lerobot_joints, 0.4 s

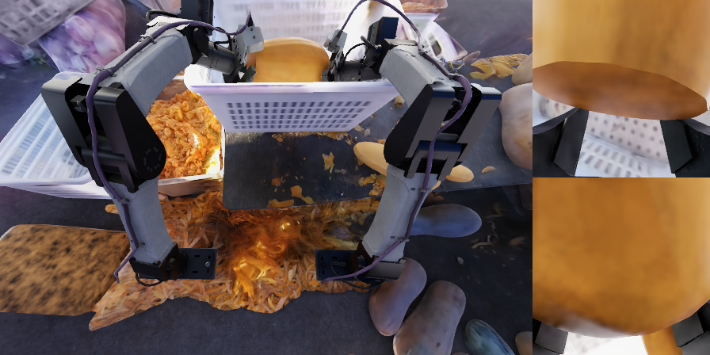R joints -4 139 121 -41 -58 -56, 558 -162 105, 33 82 -46, 93 -37 1, 87. L joints -10 131 118 -39 41 53, 540 59 145, 34 -73 -59, -94 -29 -19, 77. Camera 74 1 564, 32 0 -95, 1 -100 0
{"right_j1.pos": -4.3, "right_j2.pos": 139.3, "right_j3.pos": 120.9, "right_j4.pos": -41.1, "right_j5.pos": -57.7, "right_j6.pos": -55.7, "right_grip.pos": 100, "left_j1.pos": -10.4, "left_j2.pos": 131.0, "left_j3.pos": 118.3, "left_j4.pos": -38.9, "left_j5.pos": 41.0, "left_j6.pos": 53.1, "left_grip.pos": 89}

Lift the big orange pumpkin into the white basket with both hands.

{"right_j1.pos": -1.8, "right_j2.pos": 136.9, "right_j3.pos": 120.8, "right_j4.pos": -42.5, "right_j5.pos": -54.6, "right_j6.pos": -58.8, "right_grip.pos": 99, "left_j1.pos": -14.3, "left_j2.pos": 127.3, "left_j3.pos": 115.3, "left_j4.pos": -38.4, "left_j5.pos": 35.2, "left_j6.pos": 52.6, "left_grip.pos": 93}
